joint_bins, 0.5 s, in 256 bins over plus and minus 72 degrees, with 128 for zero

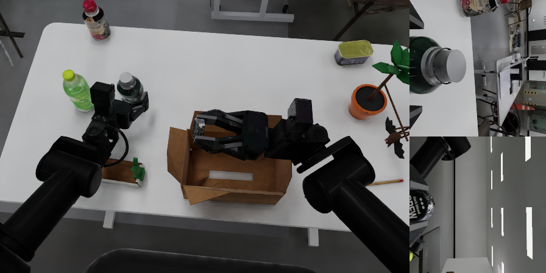R joints -33 -32 58 -83 -51 -18 55, 399 48 312, -9 98 17, 100 9 0, 37. L joints -19 26 -33 -58 36 -8 5, 596 281 70, 94 -10 -34, -11 -99 -1, 90. Camera 140 4 896, 39 6 -92, 15 -99 0

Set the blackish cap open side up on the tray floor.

128 128 128 128 128 128 128 59 149 148 129 90 125 127 136 215
